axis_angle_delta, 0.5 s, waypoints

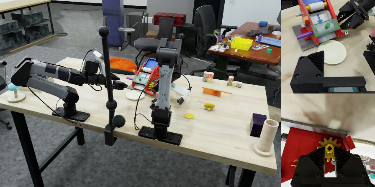R 379 -94 45, 30 67 -68, -95 19 -23, 18. L 227 50 134, 75 -59 -31, -62 -79 1, 92. Camera -879 -484 740, 81 31 -49, 36 -93 0

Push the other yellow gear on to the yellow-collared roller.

right position: 0.5 0.0 1.2; rotation: 0.42 -0.89 -0.15 1.7; gripper: 3.1
left position: 0.0 0.0 0.0; gripper: 9.3
